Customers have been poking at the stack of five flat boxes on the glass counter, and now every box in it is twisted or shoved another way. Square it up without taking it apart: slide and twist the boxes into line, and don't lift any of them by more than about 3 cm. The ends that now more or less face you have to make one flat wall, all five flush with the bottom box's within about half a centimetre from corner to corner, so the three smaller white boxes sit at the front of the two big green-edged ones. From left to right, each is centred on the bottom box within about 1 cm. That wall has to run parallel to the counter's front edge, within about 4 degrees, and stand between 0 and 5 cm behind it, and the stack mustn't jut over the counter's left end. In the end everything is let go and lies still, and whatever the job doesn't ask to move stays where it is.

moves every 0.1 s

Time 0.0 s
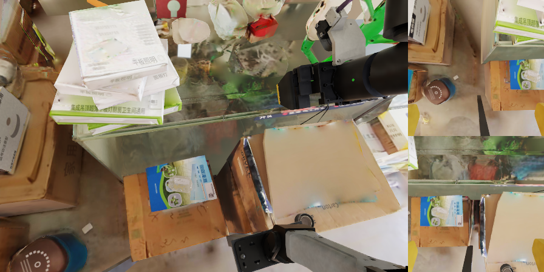C565 R560583310490588547598499522094 L413584275491588546598499522093

R491500507503496502460 L502501508504505499460
R483501514506491505460 L504501516508510499460
R476502521509487507460 L507501524511514498460
R469501524511484508460 L508498529515517497460
R463502528512481510460 L509500534516520496460
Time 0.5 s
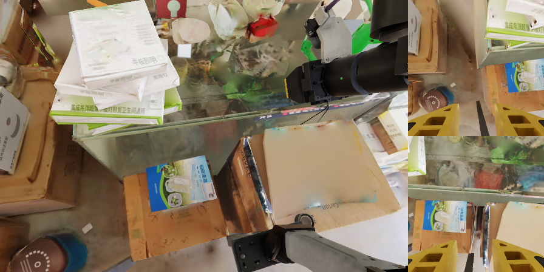C565 R555585314483585550595502530016 L414587280498585552599496511016

R460505531513479511476 L510505537516522495475
R458509533512479512493 L511508539516524494492
R457511534512478512500 L512510540517524493500
R466505527510483510500 L509504530514518495500
R466501525512483510500 L511500529515519495500
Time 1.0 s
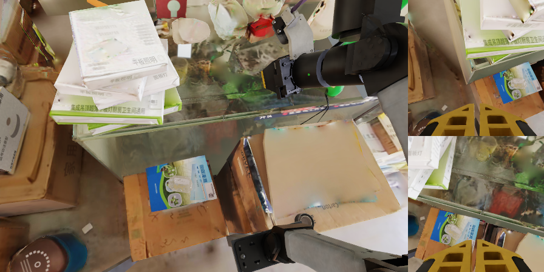C565 R544592324464578552587508548000 L417593291516578561599489488000

R464500524513481511500 L512498530517520495500
R458503526514478512500 L513503533518523494500
R456506528513477512500 L514508533517524493500
R456505528514477513500 L515506534518525493500
R456503526515477513500 L515504533519525493500
